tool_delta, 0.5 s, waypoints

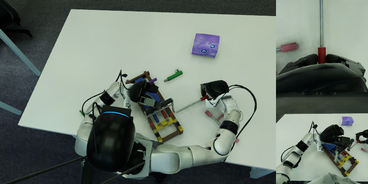R 188 870 398, -34 94 2, -42 -17 89, 13, tips -27 77 127, -27 97 122, -56 44 53. L -22 735 310, 75 52 -42, 25 -80 -54, 17, tips 22 70 121, 27 98 122, 53 40 49. Camera 902, -12 88 45, 99 14 0

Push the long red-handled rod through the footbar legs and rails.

R500500501500500500487i500500500m500500500 L504490510503497494483t500500500i500500500
